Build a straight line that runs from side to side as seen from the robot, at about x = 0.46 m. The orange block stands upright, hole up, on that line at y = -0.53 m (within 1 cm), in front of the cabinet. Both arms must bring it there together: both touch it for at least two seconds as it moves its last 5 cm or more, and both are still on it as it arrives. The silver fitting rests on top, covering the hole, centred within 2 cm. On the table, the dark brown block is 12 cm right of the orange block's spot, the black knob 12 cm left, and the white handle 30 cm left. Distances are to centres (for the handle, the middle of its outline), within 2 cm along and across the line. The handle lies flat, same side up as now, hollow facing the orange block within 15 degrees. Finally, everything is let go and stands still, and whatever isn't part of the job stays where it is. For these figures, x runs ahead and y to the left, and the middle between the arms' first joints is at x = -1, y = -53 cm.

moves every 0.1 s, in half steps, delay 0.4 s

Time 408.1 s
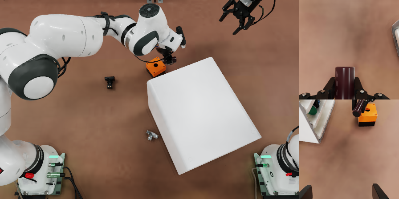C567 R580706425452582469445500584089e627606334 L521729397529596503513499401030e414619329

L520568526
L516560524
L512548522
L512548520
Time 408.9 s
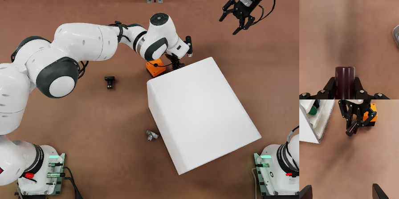C567 R580706425452582469445500584089e627606334 L529745397530595499502498400030e420633335

L510532520
L510534520
L510530520
L508532520
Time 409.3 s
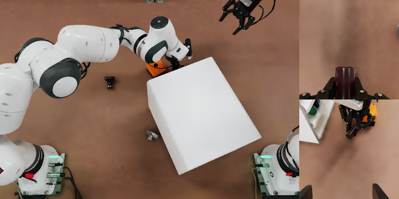C567 R580706425452582469445500584089e627606334 L529749397530595499502498400030e421636336

L508530520
L508526520
L508522520
L508518520
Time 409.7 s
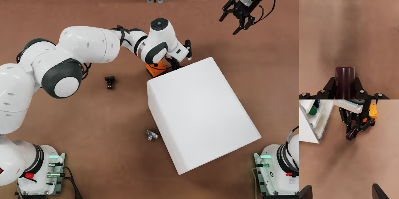C567 R581706425452582469445500584089e627606334 L529751397531595499502498400030e422637336

L508516520
L508516518
L506512512
L504508506
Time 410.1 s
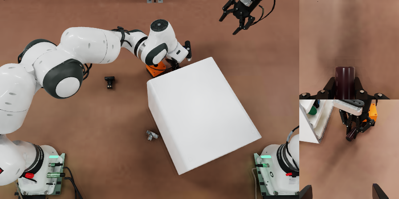C567 R581706425452582469445500584089e627606334 L529752398530595499501499400030e422639336

hold
L498504498
L496504496
L496504496
